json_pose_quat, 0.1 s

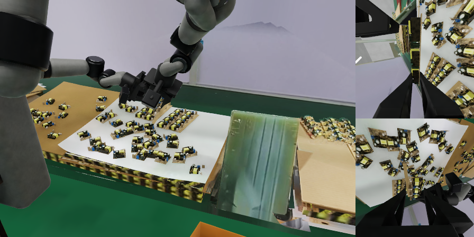R 373 -198 157, 24 39 -89, -5 92 38, 41. L 465 -163 125, 4 -90 -42, -2 42 -91, 16. Camera -343 -499 522, 83 27 -48, 31 -95 0
{"right": {"position": [0.373, -0.198, 0.157], "rotation": [0.125, -0.002, 0.972, 0.198], "gripper": 0.041}, "left": {"position": [0.465, -0.163, 0.125], "rotation": [0.012, -0.021, 0.844, -0.536], "gripper": 0.016}}

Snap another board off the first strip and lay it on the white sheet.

{"right": {"position": [0.374, -0.194, 0.153], "rotation": [0.122, 0.002, 0.971, 0.208], "gripper": 0.042}, "left": {"gripper": 0.000}}
